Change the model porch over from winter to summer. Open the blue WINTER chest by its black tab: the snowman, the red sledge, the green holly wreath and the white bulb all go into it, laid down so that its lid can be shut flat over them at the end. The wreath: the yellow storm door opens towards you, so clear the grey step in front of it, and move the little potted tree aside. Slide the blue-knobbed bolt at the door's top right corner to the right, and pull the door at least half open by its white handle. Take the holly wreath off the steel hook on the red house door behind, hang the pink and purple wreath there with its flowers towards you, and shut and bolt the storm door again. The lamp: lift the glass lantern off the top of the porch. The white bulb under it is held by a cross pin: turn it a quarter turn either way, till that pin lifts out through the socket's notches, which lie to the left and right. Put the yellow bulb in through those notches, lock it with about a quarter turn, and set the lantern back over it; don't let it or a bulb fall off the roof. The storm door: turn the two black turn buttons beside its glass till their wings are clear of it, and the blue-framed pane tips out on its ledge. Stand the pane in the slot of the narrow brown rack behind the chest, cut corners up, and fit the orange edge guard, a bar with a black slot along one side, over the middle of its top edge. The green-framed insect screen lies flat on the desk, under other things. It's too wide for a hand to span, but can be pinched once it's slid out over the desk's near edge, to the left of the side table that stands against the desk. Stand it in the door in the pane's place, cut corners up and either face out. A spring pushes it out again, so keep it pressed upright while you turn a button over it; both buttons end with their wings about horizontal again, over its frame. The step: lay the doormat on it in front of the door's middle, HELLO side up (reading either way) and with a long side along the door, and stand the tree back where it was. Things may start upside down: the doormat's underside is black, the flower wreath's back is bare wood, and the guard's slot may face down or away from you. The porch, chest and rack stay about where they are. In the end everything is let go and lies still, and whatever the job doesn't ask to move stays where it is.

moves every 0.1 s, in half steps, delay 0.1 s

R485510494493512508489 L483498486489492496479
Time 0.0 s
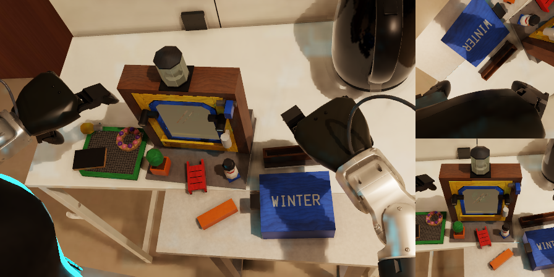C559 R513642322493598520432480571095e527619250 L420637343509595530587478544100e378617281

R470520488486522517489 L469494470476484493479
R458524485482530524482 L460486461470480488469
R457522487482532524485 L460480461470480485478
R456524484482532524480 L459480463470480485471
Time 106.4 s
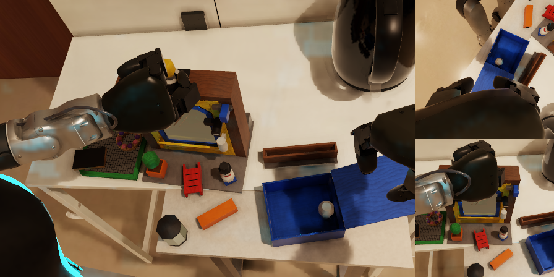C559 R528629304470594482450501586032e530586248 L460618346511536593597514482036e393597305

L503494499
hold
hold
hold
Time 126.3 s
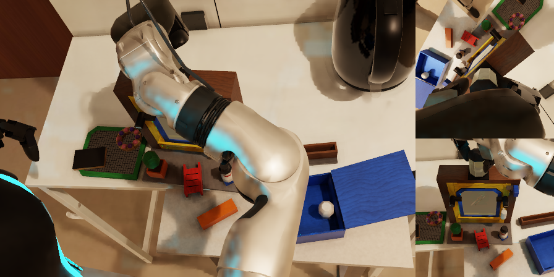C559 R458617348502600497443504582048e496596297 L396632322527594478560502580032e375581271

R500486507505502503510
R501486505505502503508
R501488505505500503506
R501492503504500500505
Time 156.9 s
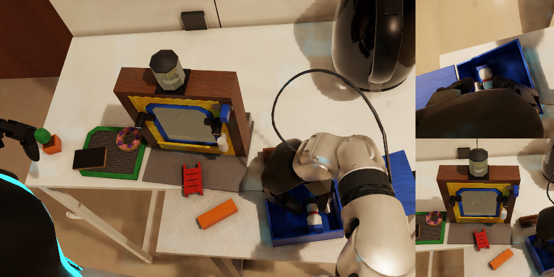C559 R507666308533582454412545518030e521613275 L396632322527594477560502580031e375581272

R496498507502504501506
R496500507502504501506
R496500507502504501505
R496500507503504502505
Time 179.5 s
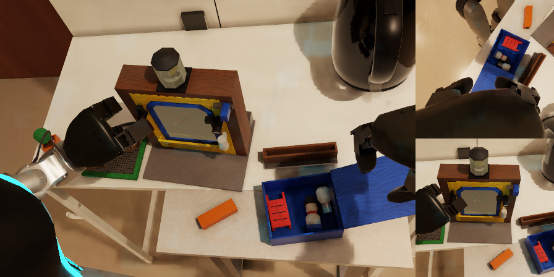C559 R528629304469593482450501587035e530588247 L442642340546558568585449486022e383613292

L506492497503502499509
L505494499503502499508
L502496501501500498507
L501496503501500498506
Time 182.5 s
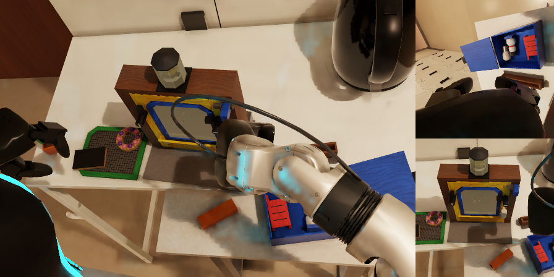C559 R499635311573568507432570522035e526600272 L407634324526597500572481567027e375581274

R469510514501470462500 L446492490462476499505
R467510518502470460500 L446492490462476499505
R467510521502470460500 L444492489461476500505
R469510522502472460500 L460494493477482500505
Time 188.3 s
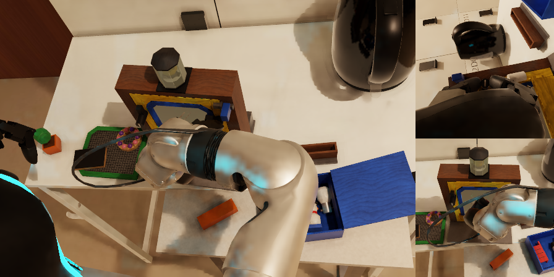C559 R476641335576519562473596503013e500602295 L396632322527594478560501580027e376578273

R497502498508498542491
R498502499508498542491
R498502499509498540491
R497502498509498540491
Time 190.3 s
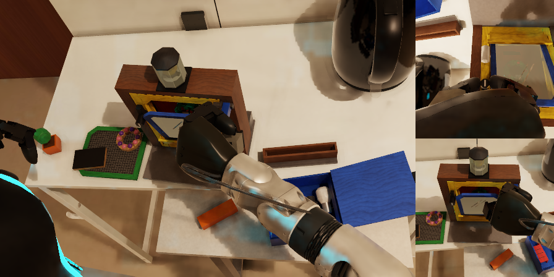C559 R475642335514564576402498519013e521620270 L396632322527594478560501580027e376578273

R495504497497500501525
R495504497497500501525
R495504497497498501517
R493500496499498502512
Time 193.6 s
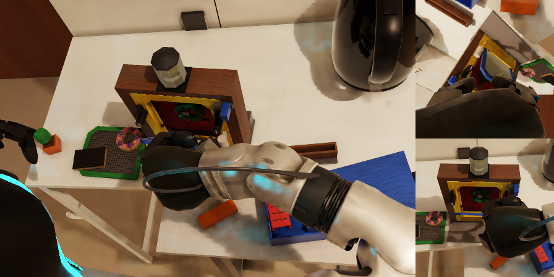C559 R466633319504572569418541461026e523600277 L396632322527594478560501580027e376578273

R491510499482470471500
R492510502483470474500
R493508505484470472500
R494510510486470471500
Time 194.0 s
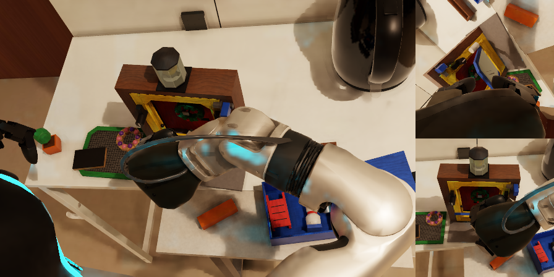C559 R463633318501577564435549441026e517595285 L396632322527594478560501580027e376578273

R495510513486472471500
R493512517487472474500
R494512519491476476500
R501510519494484483500
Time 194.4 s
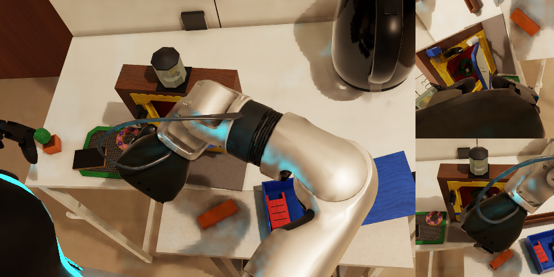C559 R460633320500581558457552427026e509591291 L396632322527594478560501580027e376578273

R503508518495488485500
R500506516495488488500
R496504519496488486500
R496504519497488489500
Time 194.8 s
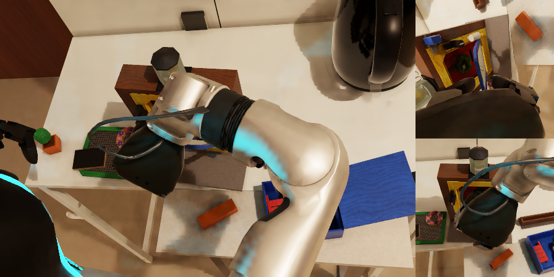C559 R458634322500583555468552421026e503588294 L396632322527594478560501580027e376578273

R497504517499492490500e471472506
R502504513500496493500e483476502
R503504506
R505506503
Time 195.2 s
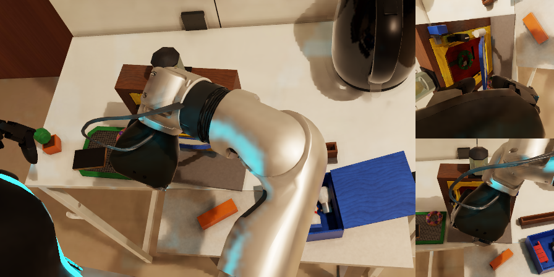C559 R458634323501583555475554419026e499585295 L396632322527594478560501580027e376578273

R504502505
R504500505
R504500505
R502500504
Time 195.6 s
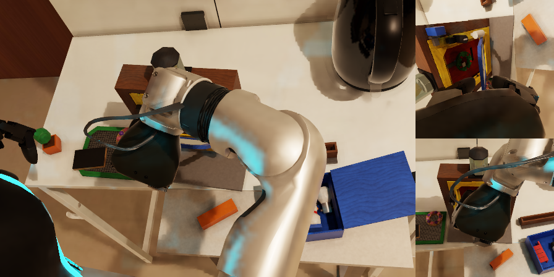C559 R458635324501584555475553419026e499585295 L396632322527594478560501580027e376578273

hold
hold
hold
hold
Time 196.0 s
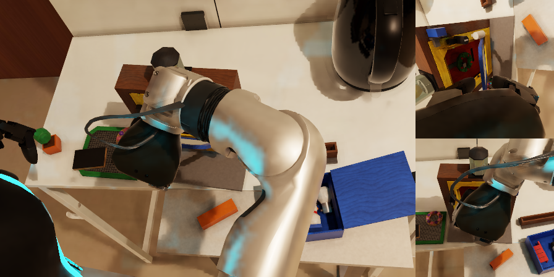C559 R458635324502584555474553419026e499586295 L396632322527594478560501580027e376578273

R499508506
R500518512
R500522516
R504518514
R503516511e490490501
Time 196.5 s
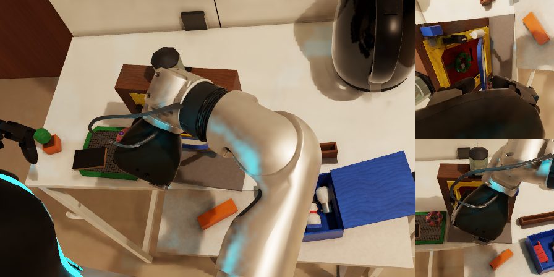C559 R458637326501584554474553419026e498586296 L396632322527594478560501580027e376578273

R503516511e490488501
R502518508
R504520509
R502514508
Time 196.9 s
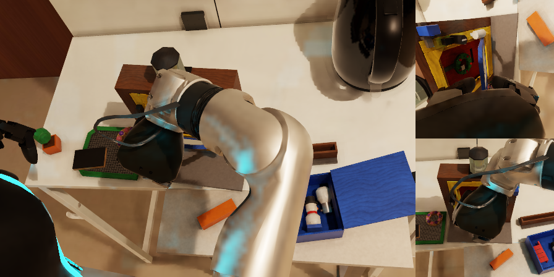C559 R458640327501584555474553419026e496586296 L396632322527594478560501580028e376578273

R501510505
R503504502
R504504500500500500471e498492499
R504504500500500500471
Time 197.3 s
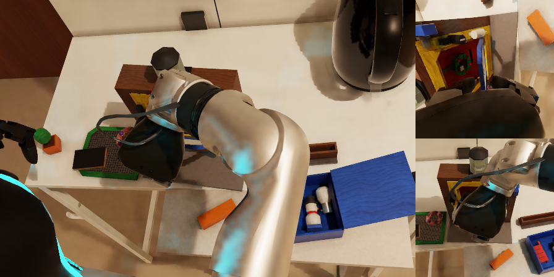C559 R458640328501583555474553420020e495586296 L396632322527594478560501580028e376578273

R503504499500502500483
R502504497
R500504496
R502502497
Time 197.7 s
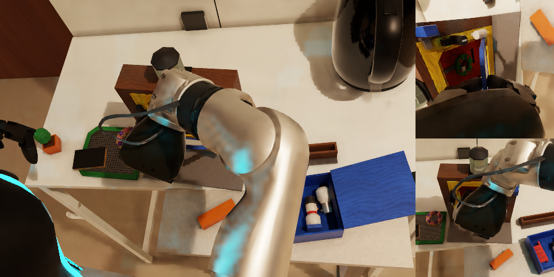C559 R458640329501583556473554420005e495585296 L396632322527594478560501580028e376578273

R501502498
hold
hold
hold
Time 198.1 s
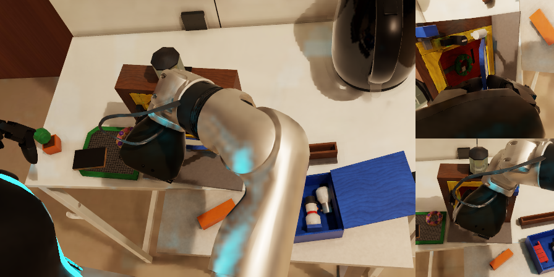C559 R458640329501583556473554420005e495585296 L396632322527594478560501580028e376578273

hold
R502494508487500502499
R504488516479500504499
R507478520479500504499
R506468522488500505499
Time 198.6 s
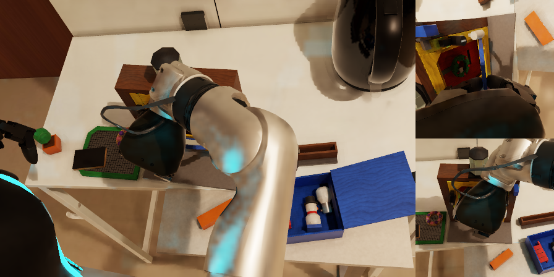C559 R458640329500589545473543414005e492585297 L396632322527594478560501580028e376578273

R507462520
R506460517502502501499e482472494
R505464503507502500499e499462490
R501474494509502501499
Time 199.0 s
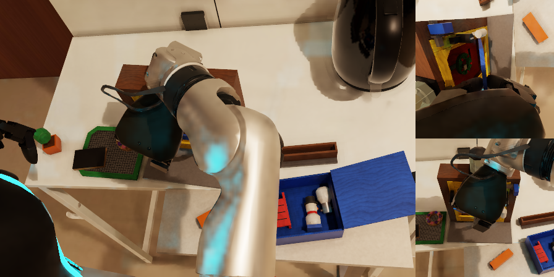C559 R458634330499591542473540413005e489583296 L396632322527594478560501580028e376578273

R499486490509502501499
R494492490510500499499
R495490493510500499499
R493490492512500500499
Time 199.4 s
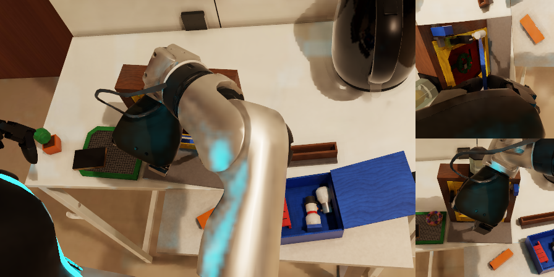C559 R458633326500590544473543414005e491580295 L396632322527594478560501580028e376578273

R495490493511502502499
R493488492511502502499
R492488493509500501499
R494490499509500501499
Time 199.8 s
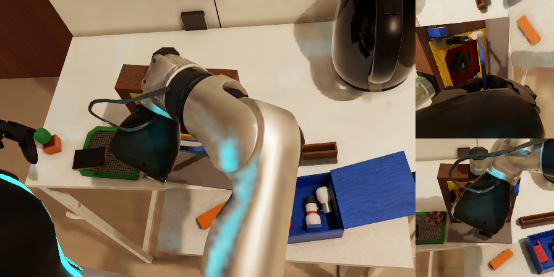C559 R458633324501589546473545415005e493578294 L396632322527594478560501580028e376578273

R496490507508500502499
R497490510508502502499
R497488510508502502499
R497488510507502504499
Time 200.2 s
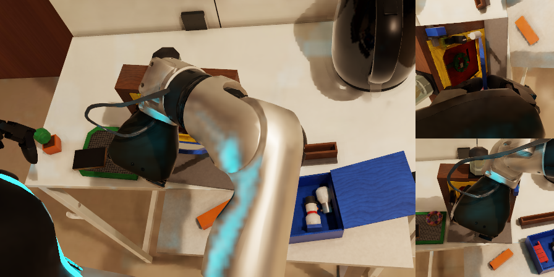C559 R458633323502588547474546415005e494577294 L396632322527594478560501580028e376578273

R498488511505500503499
R497492510
R498494508
R500498504
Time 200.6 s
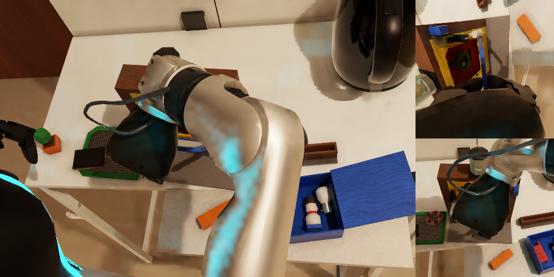C559 R457632324501588548473547416005e494577294 L396632322527594478560501580028e376578273

hold
hold
hold
hold
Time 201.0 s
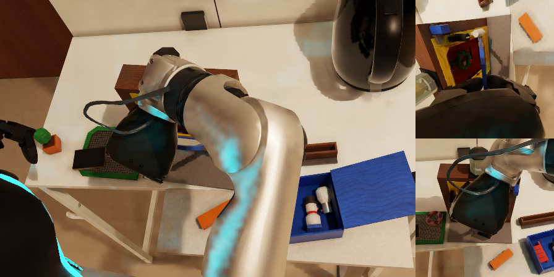C559 R457632324500587549473547416005e495577293 L396632322527594478560501580028e376578273

R497498477495516501499
R493498452489530503499
R489500434483540506499
R490502432484542504499
R493500440487542506499
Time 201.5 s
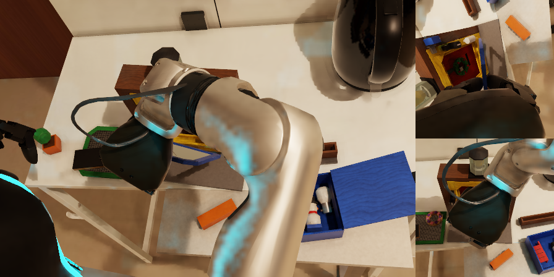C559 R457631317509589545454544423005e499576292 L396632322527594478560501580028e376578273

R495500444488542505499
R496498454492544507499
R497498461493544508499
R502496469496544507499
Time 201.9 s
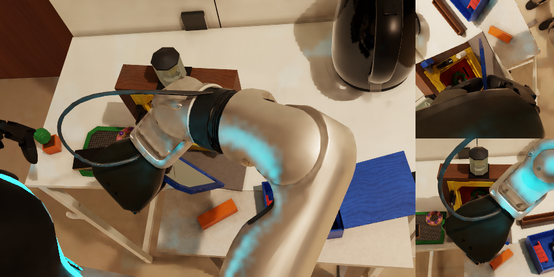C559 R457630310517590539434540437005e505575288 L396632322527594478560501580028e376578273

R506498473497544505499
R510498478499546506499e532512484
R510496483500546507499e532514484
R512492486502544508499
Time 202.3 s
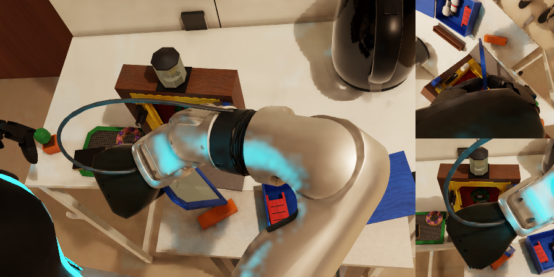C559 R459629308525590535417539459005e510575285 L396632322527594478560501580028e376578273

R512490491505542507499
R517492494504542509499
R519494495504542509499
R523494500504544509499
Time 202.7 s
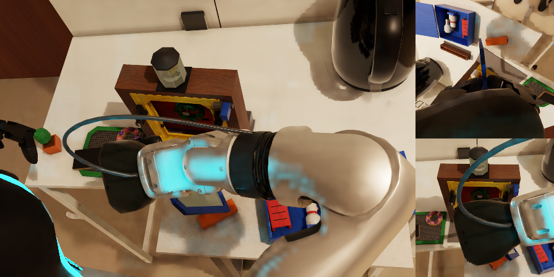C559 R462627308529590532408536485005e515576282 L396632322527594478560501580028e376578273

R522492501504544509499
R526492503506544510499
R529492505506542510499
R532494509506542510499
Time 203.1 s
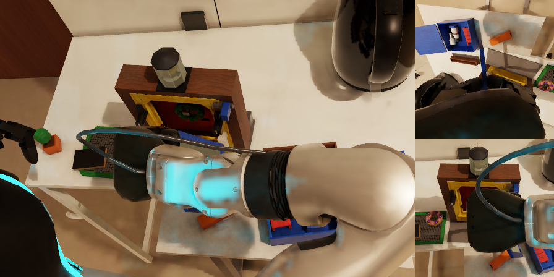C559 R466625310532590528405530512005e518577279 L396632322527594478560501580028e376578273

R532494509505542512499e517522491
R534494513506542513499e517524491
R535490515509542512499
R534486517510540510499
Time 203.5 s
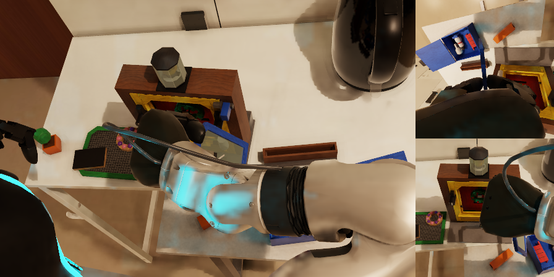C559 R473623313533592522411523539005e521580277 L396632322527594478560501580028e376578273

R537490516509540512499
R538494517508542514499
R540496518506542513499
R541500521506542513499
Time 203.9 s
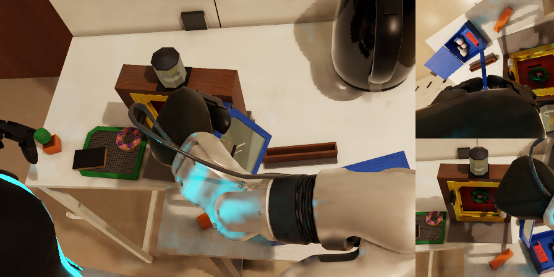C559 R479621317531593518423514562004e522581276 L396632322527594478560501580028e376578273

R543502522506542513499
R545504526506542513499e508526502
R543504525506542513499e505528503
R541502528508542514499
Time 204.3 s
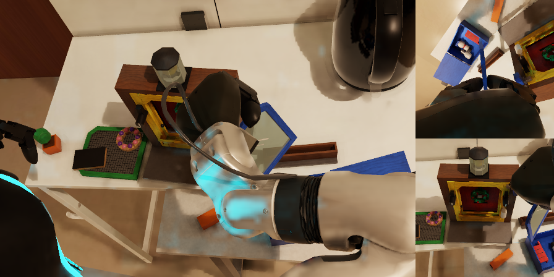C559 R487623321528595512442508581004e523584276 L396632322527594478560501580028e376578273

R540500530510540515499
R542510531510542515499
R542516531508542514499
R539522532508542514499
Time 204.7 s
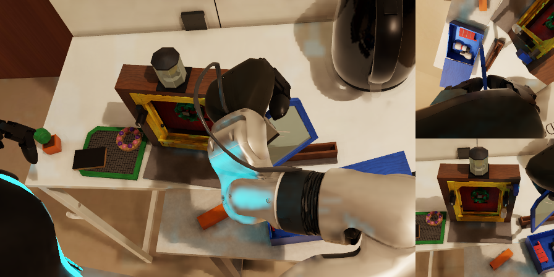C559 R495624327523597509465500594004e522589278 L396632322527594478560501580028e376578273

R541526533510542515499
R537528533510538515499
R530526529509532512499
R523520525507526508499
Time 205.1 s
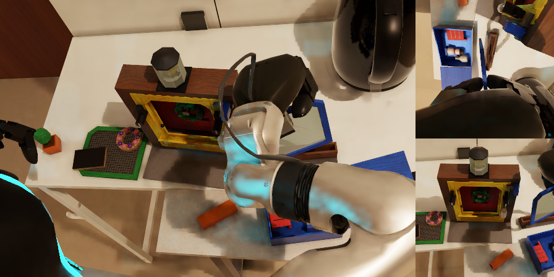C559 R502630332517598508488494599004e521594281 L396632322527594478560501580028e376578273

R513512517506516506499
R510510515504512505499
R506512513504510505499
R505512512504510505499
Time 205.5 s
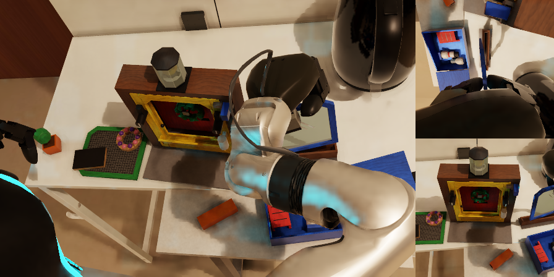C559 R504633335515599508499492600004e519597283 L396632322527594478560501580028e376578273

R504510509505508503499
R504510509503508502499e496526502
R504512509502508504499e495528501
R503506511505506503499
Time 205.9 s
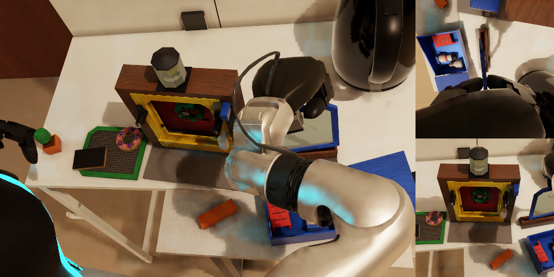C559 R506636336514599507506492599004e518600284 L396632322527594478560501580028e376578273

R499498509
R495496504
R494496503
R494498503
